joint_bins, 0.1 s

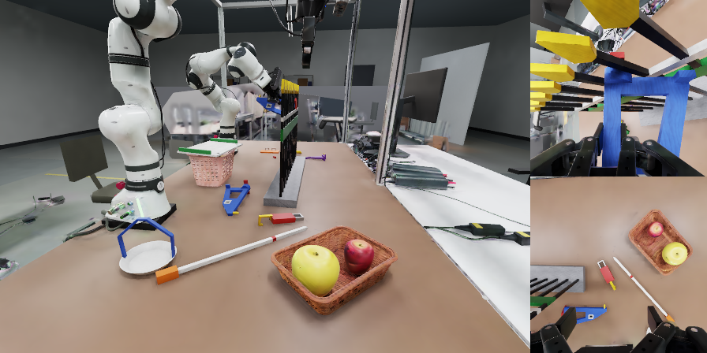R joints 1 5 -3 -78 0 81 -1, 560 -540 526, -3 0 -100, -1 -100 0, 88. L joints 50 -49 -89 -101 2 102 -17, 429 150 417, 49 60 -63, -14 -66 -74, 23. Camera 556 -1301 454, -14 94 -32, 99 14 0

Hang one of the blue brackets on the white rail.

128 128 128 128 128 128 128 255 132 122 124 133 133 123 132 0
